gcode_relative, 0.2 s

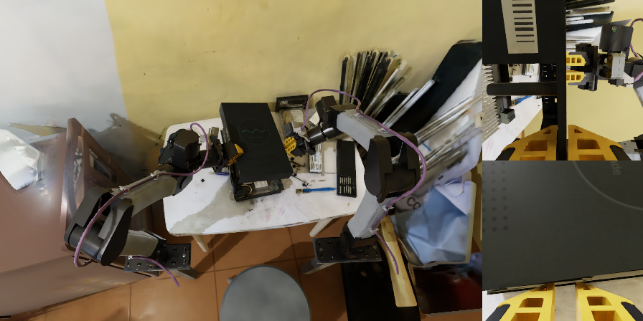R 320 -132 139, -7 81 -59, 100 7 -2, 10. L 281 33 194, 32 -91 -25, 7 -24 97, 3. Camera -141 40 915, 48 -1 -88, -4 -100 0

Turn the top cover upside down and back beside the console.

T1 G91 G1 X0.6 Y-1.3 Z-0.2 A0.0 B0.0 C0.0 S10.4
T2 G91 G1 X0.3 Y-0.2 Z1.2 A0.1 B-0.2 C0.1 S0.0
